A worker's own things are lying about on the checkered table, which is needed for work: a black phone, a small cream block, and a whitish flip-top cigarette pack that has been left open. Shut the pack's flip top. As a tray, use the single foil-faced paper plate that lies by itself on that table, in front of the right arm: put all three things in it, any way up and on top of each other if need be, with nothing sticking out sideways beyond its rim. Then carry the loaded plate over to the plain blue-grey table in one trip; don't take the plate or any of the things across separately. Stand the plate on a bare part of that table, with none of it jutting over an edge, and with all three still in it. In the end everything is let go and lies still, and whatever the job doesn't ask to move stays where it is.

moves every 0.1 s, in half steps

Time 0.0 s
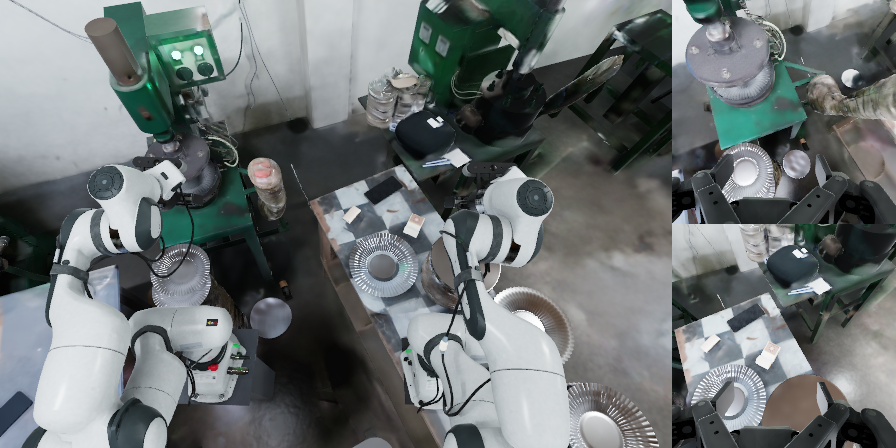C560 R599709389502585552600499498090e579672237 L394715392500589546600502496090e407670242

R490520518496506501500
R480542539493512503500
R470560557491518506500
R471554553491516504500
R468556559491518506500
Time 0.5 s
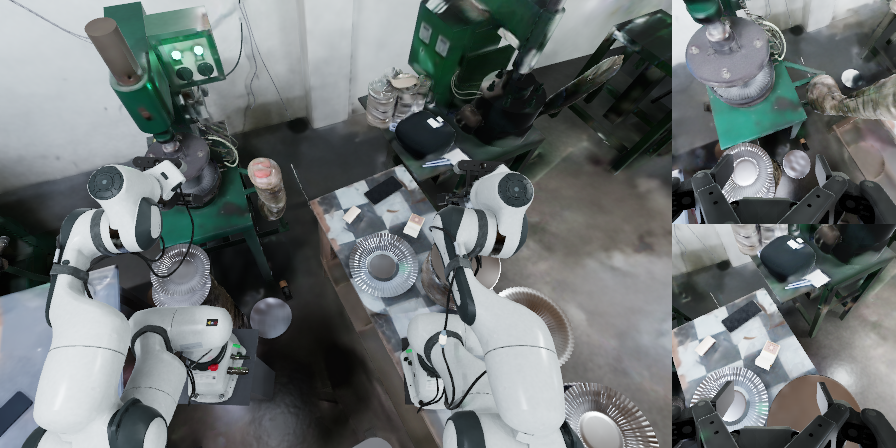C560 R596716394505588548600499491090e578666244 L394715392500589546600502496090e407670242

R465556562492518509500
R464556568492522511500
R471544555492518509500
R472544560492518509500
R473544564492520511500
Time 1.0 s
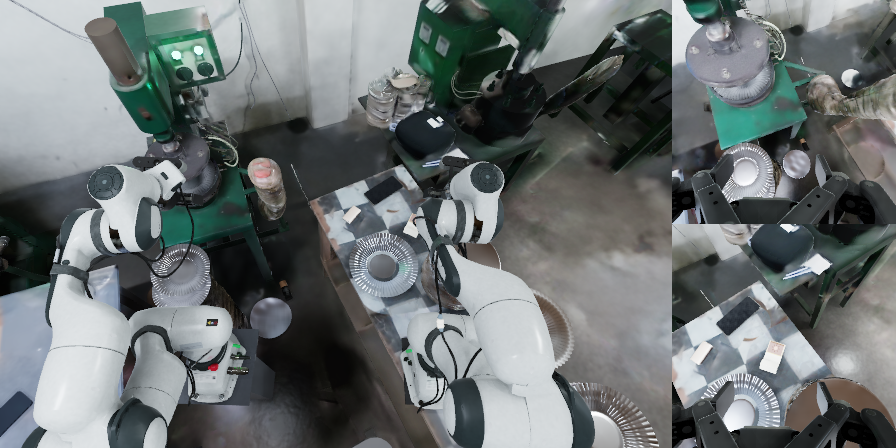C560 R590728403507590542598502481090e577656257 L394715392500589546600502496090e407670242

R469548571492522511500
R473538562492518509500
R473542566492520509500
R470546569492520511500
R467552575490522510500
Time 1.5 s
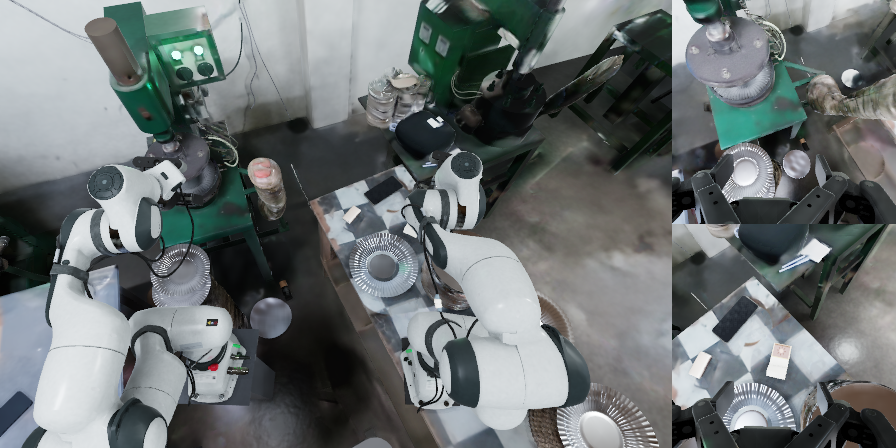C560 R585738412508593536596503471090e576649273 L394715392500589546600502496090e407670242

R471542564492518509500
R470544567492520509500
R469548571492522509500
R469554575492522509500
R475542564493518507500
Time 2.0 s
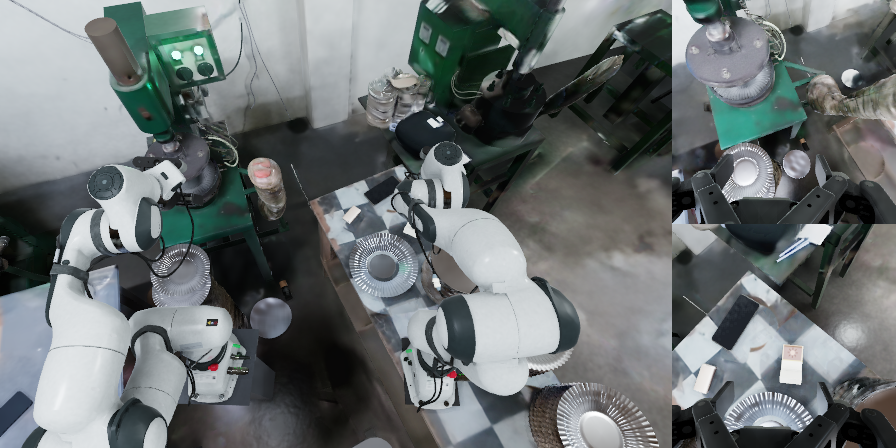C560 R579748422507595529591506460090e576645291 L394715392500589546600502496090e407670242

R476546569493518505500
R478548571491520504500
R474554576491522504500
R478544567493516503500
R478548569493516505500
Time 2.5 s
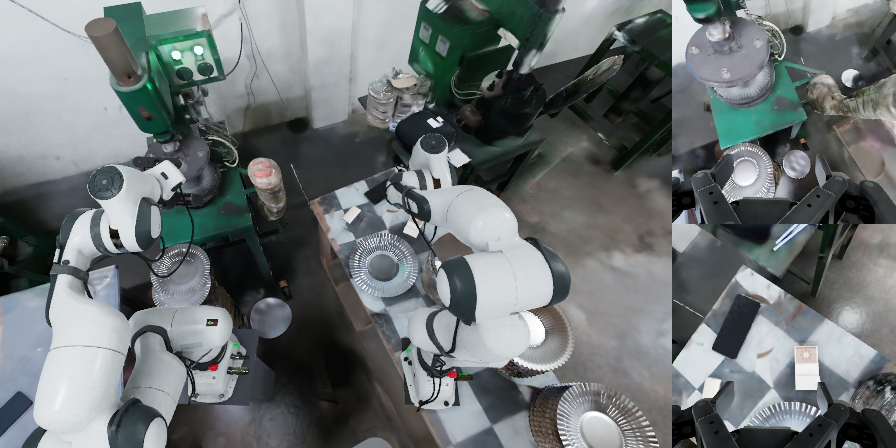C560 R574758431506597522586506450090e579644309 L394715392500589546600502496090e407670242

R477550573493518505500
R474554578491520504500
R478544567493516503500
R476548569491518504500
R474552568491520504500
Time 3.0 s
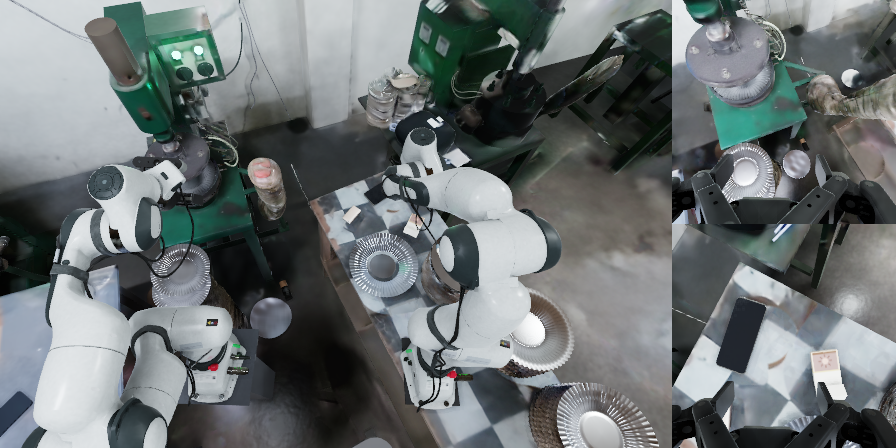C560 R570768441505598517580506441090e583648326 L394715392500589546600502496090e407670242

R471556572489522504500
R474544558489516502500
R470548559489516502500
R471550564487518502500
R470556569487520502500
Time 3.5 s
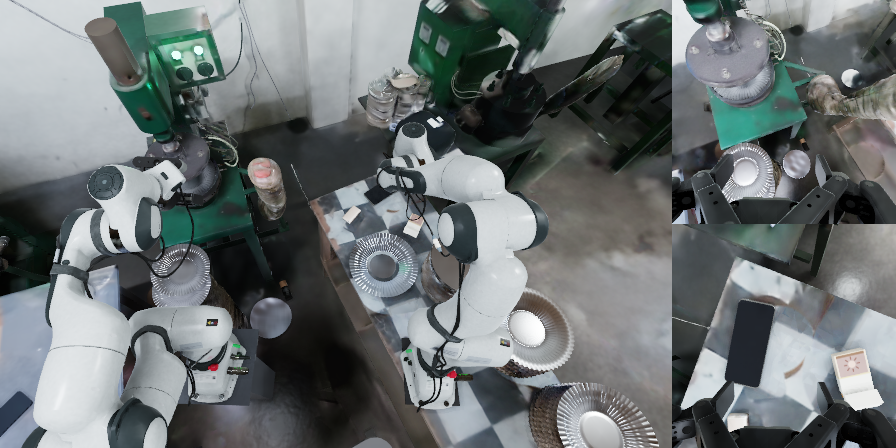C560 R564779451502599511573506432090e586655341 L394715392500589546600502496090e407670242

R476544560490516500500
R478548561490516500500
R480546557490516500500
R481542555490516500500
R484536552492516498500
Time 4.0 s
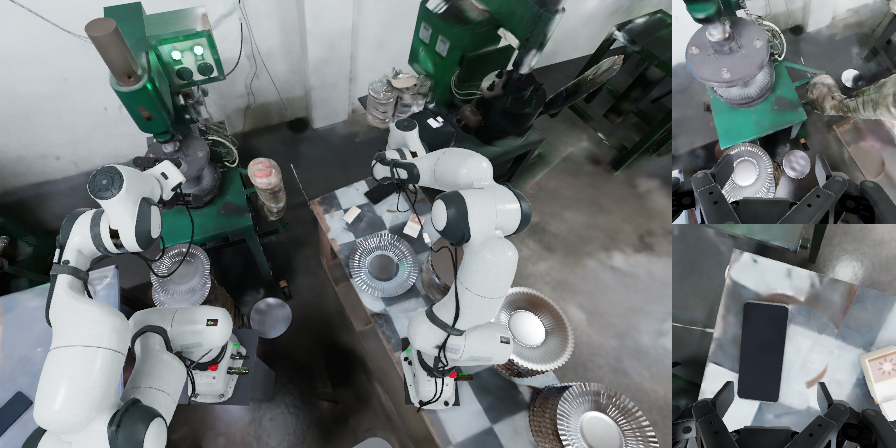C560 R560787459500600505567504426090e586664353 L394715392500589546600502496090e407670242

R485530546492514498500
R489520536495510497500
R492514531495508497500
R495508525496508497500
R496506522496508497500
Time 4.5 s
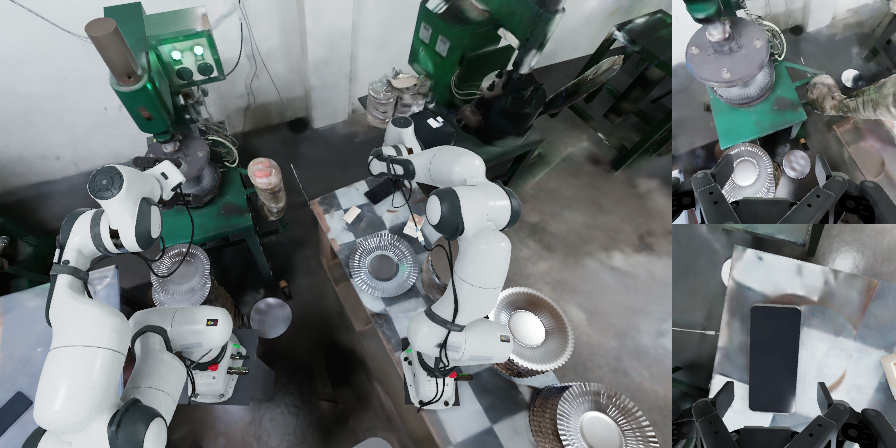C560 R557793464499600502563502422090e585671361 L394715392500589546600502496090e407670242

R496508520496506497500
R496506518496506497500
R495506517496506497500
R495506517495506497500
R495502513496506497500
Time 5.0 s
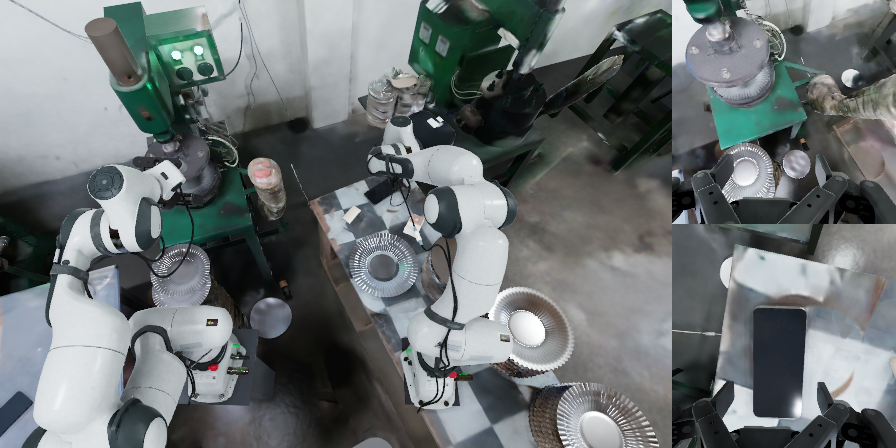C560 R556795467498600501562502421090e585674363 L394715392500589546600502496090e407670242

R496500511496506497500
R498498508496504497500
R499496506
R499494506
R499494506
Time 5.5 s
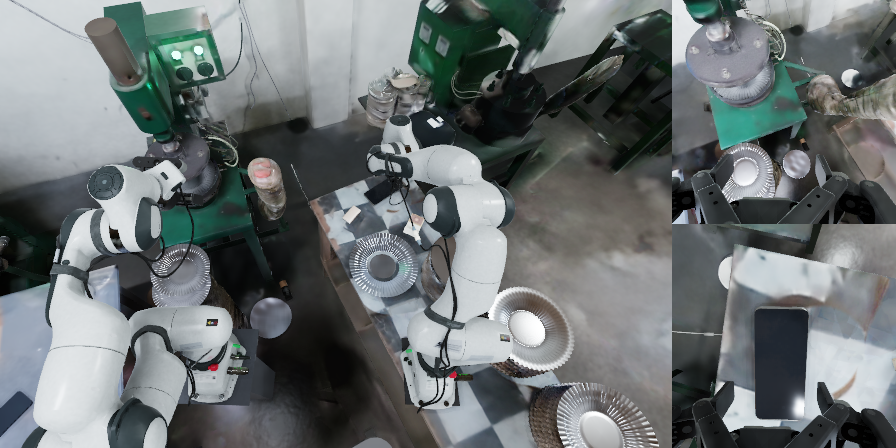C560 R556796467499600500561501421090e585675364 L394715392500589546600502496090e407670242

R499494504
R499498504
hold
hold
hold
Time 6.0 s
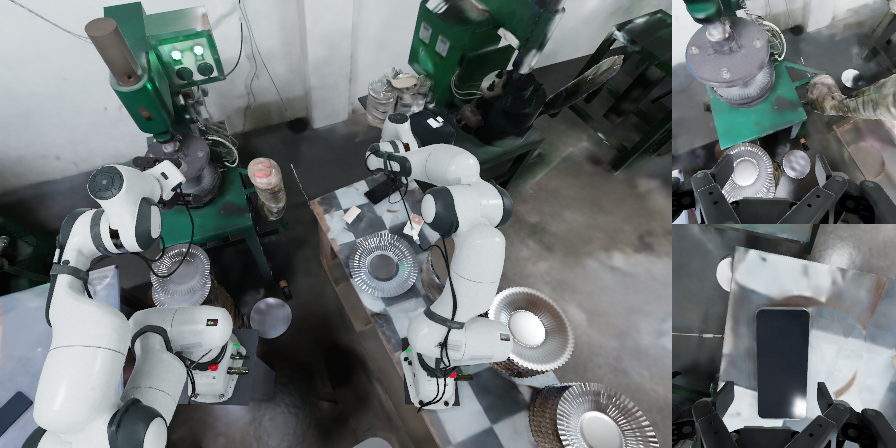C560 R556795468500600499560500420090e584676364 L394715392500589546600502496090e407670242

hold
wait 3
R505520497
R507540495
R509552496
R507548497
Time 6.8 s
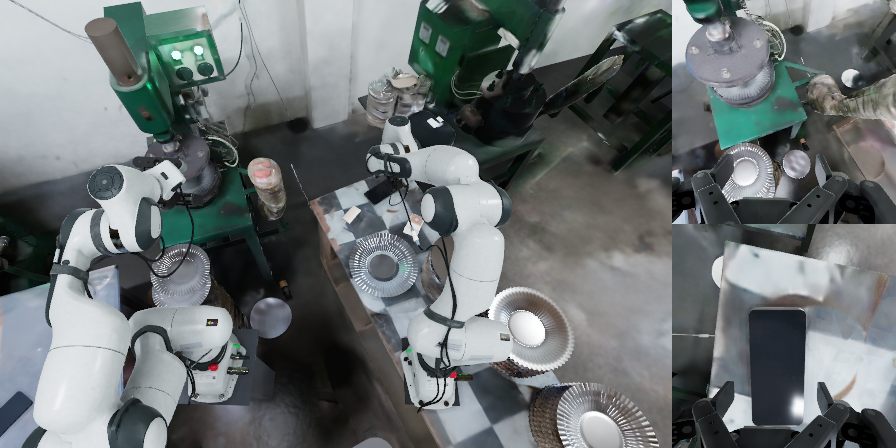C560 R557800467500600497559498420090e584677365 L394715392500589546600502496090e407670242

R502542502
R499534504506500499500
R499528506506500499500
R499526504506500499500
R499524504
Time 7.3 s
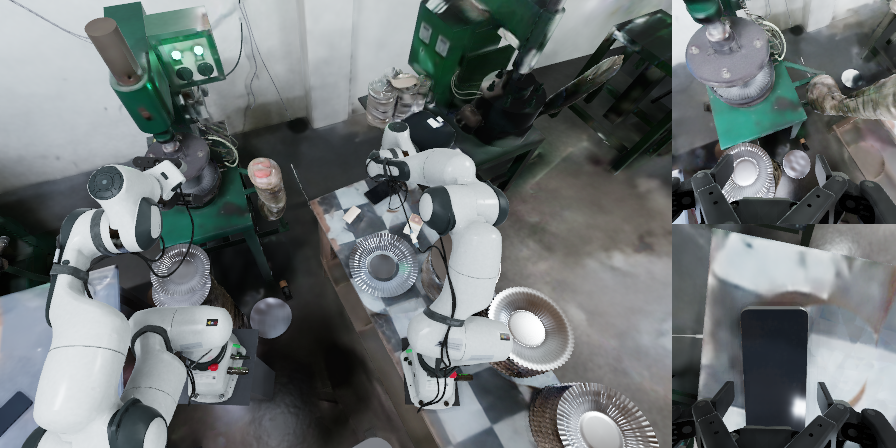C560 R557806467499600497559498419090e584680367 L394715392500589546600502496090e407670242

R501518504
R501518504
R501518504
R501518504
R501516504
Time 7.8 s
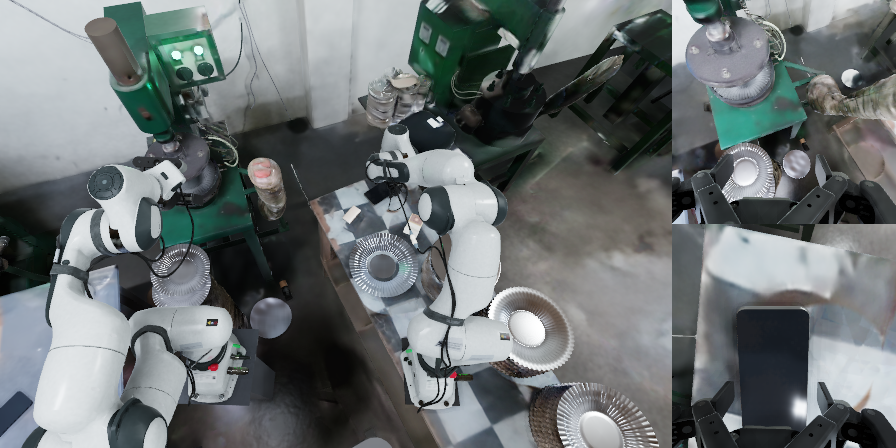C560 R557808466499600497559498419090e584681368 L394715392500589546600502496090e407670242

R499510504
R499506506
R499504506
R501504506
R501504506
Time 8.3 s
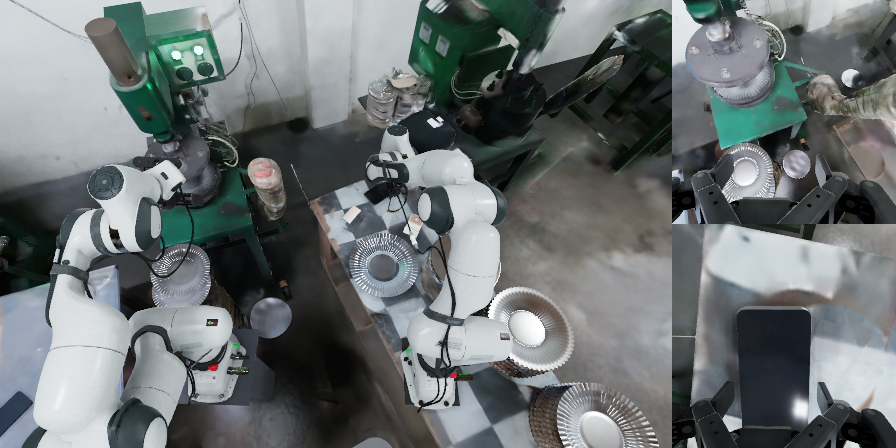C560 R557809467499600498559499419090e584682368 L394715392500589546600502496090e407670242

R502504502
hold
R501502496
R501500494
R501498494
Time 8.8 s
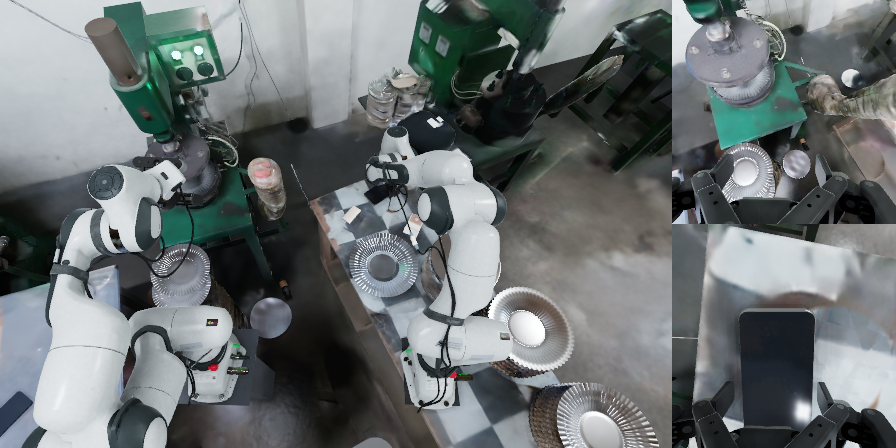C560 R557810468500600500559500419090e584682369 L394715392500589546600502496090e407670242

R501498494
R501496496
R501496496
R502494498
R502494498
R502494498
R500494498
R500496498
R501496496
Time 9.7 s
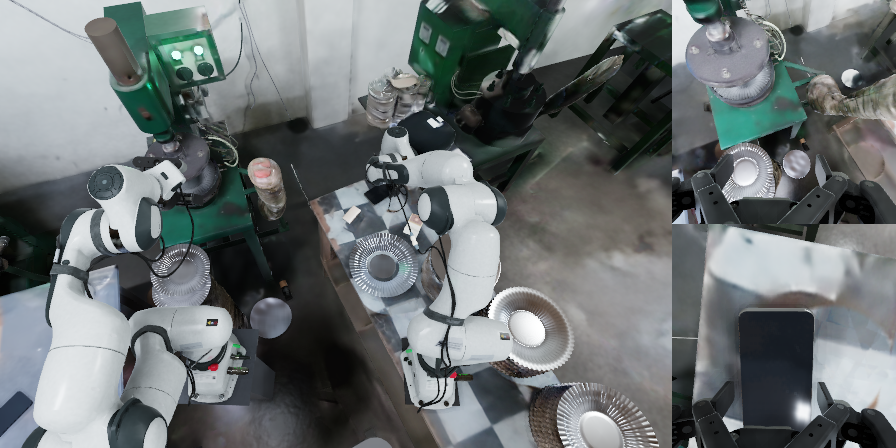C560 R557810468500600500559500419090e584682368 L394715392500589546600502496090e407670242

R501498496
hold
hold
hold
hold
hold
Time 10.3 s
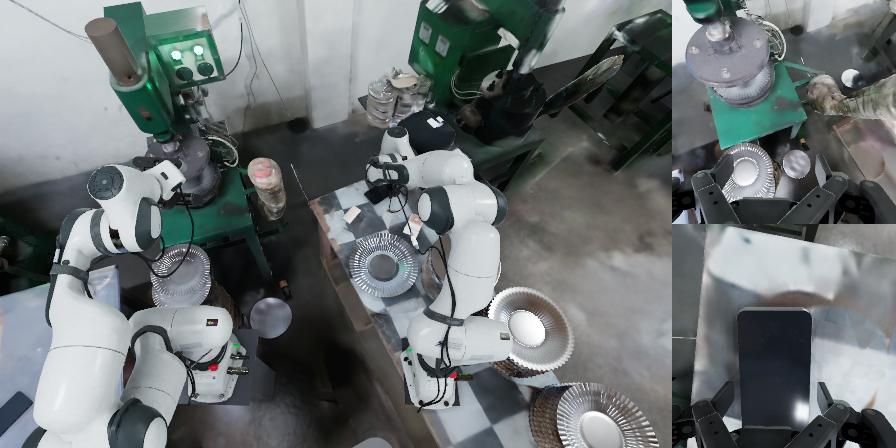C560 R557809467500600500559500419090e584681368 L394715392500589546600502496090e407670242

R500500500500500500460
R500500500500500500460
R500500500500500500460
R500500500500500500460
R500500500500500500460
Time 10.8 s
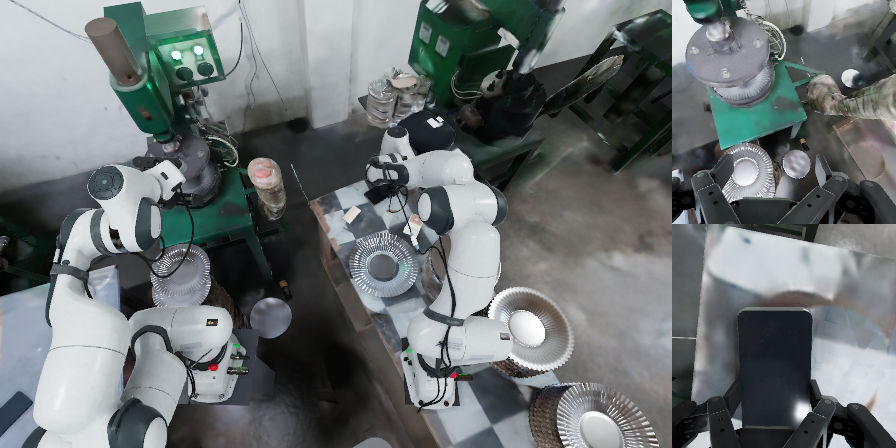C560 R557809467500600500559500419074e584681368 L394715392500589546600502496090e407670242

R500500500500500500460
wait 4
R498456491500496500490
R498412481500490500490
R496390450500476500490
R493380415498462500490
R489408390496456501490
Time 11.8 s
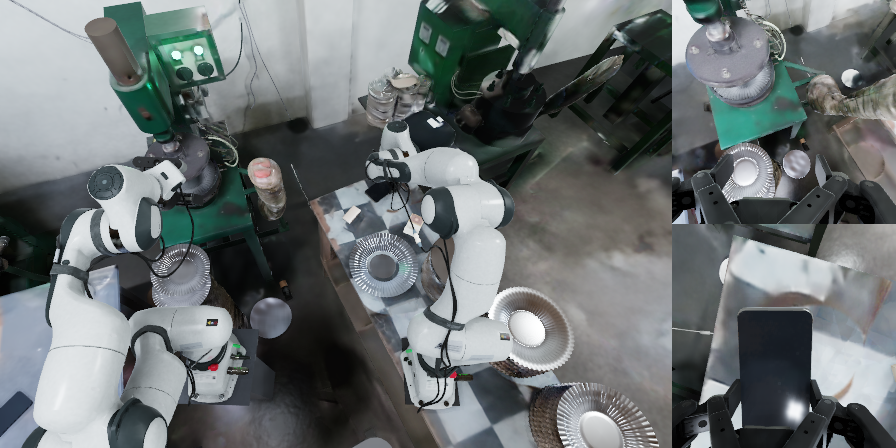C560 R556797463501600502568500426074e584673362 L394715392500589546600502496090e407670242

R492440378495454503490
R496468397495462503490
R495486405497462505490
R489492410498460508490
R486494428500466508490
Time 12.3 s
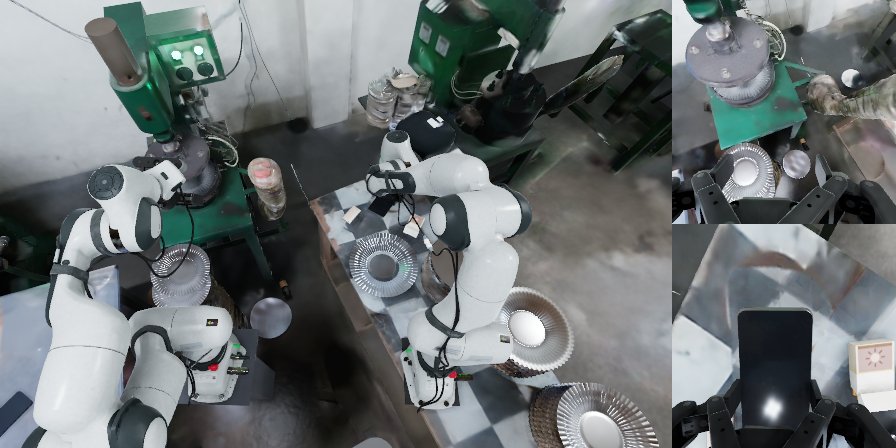C560 R556793445503600499582497444074e584661350 L394715392500589546600502496090e407670242

R484490425500464508490
R483486421502460509490
R485482434502466509490
R484480425502464509490
R485480422503462507490
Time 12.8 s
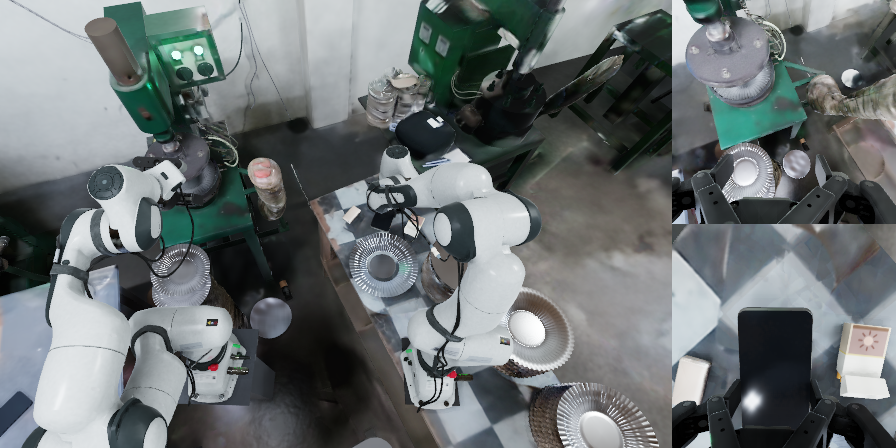C560 R555794429503600498594497466074e584655341 L394715392500589546600502496090e407670242

R485480434503466507490
R484480427503464507490
R485480424503462507490
R486480438503466507490
R487478432503464507490
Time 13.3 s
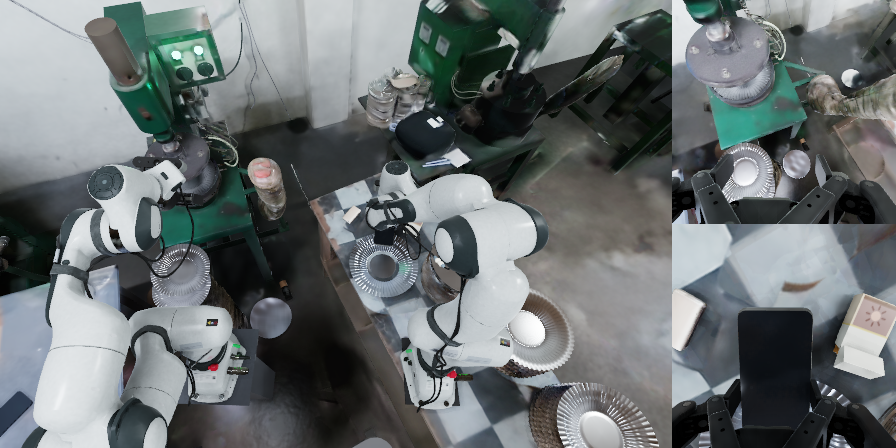C560 R553794414503600498599497488074e582650331 L394715392500589546600502496090e407670242

R486478430505462507490
R487478442505466507490
R486478436505464505490
R487478430505460505490
R487478444505466505490
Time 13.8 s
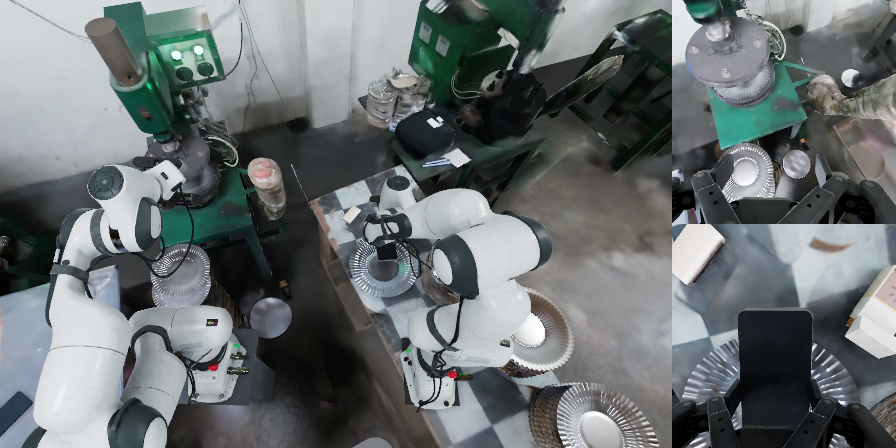C560 R552795400501600497600499508074e579647322 L394715392500589546600502496090e407670242

R486482438507464504490
R482484435507462504490
R478486445507464504490
R478500457507470504490
R479512473507478504490
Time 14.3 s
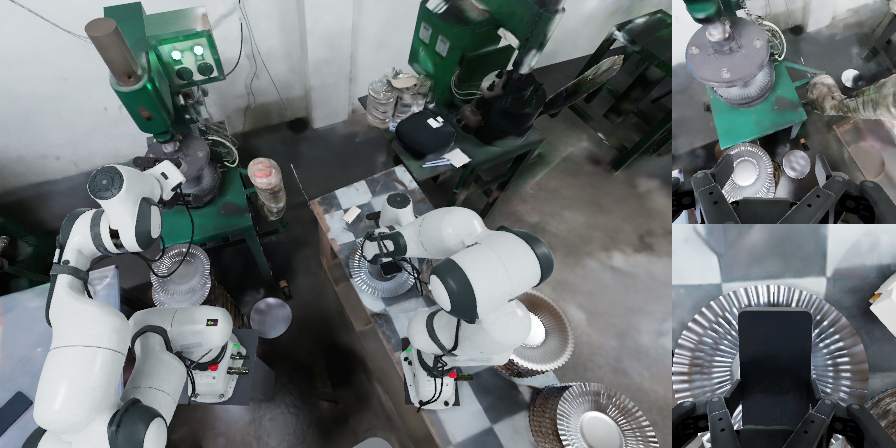C560 R552796386502600497596499528074e575645311 L394715392500589546600502496090e407670242

R478520485507482505490
R478518496505486505490
R476520505503488507490
R473520515503490507490
R472522519503492507490
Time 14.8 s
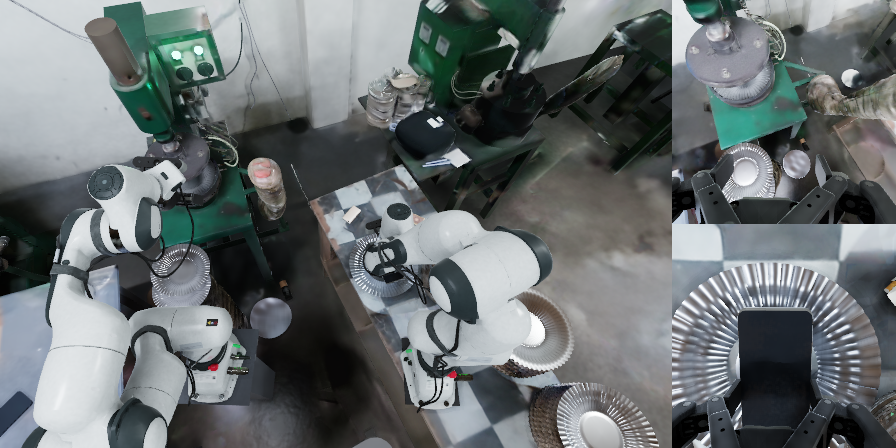C560 R553801381502600499594498534074e575645312 L394715392500589546600502496090e407670242

R473522521503494507490
R475516522501496504490
R479516524
R480516527
R482512529503498505490
